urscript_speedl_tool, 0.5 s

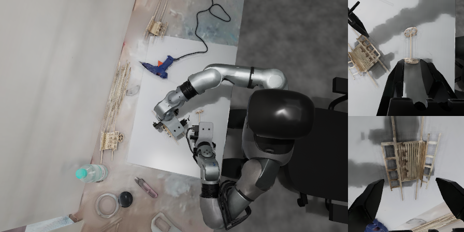R -31 930 200, 3 100 -2, -80 1 -60, 82. L 107 901 153, 1 73 68, 100 3 -5, 25. Camera 978, 0 97 23, 100 0 0

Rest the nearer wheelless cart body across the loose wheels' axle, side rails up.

speedl(in_tool([-0.001, 0.001, 0.018, 0.00, 0.00, 0.00]), a=5) # right
rq_move(0) # right
speedl(in_tool([-0.025, 0.005, -0.049, 0.00, 0.00, 0.00]), a=5) # left
rq_move(174) # left
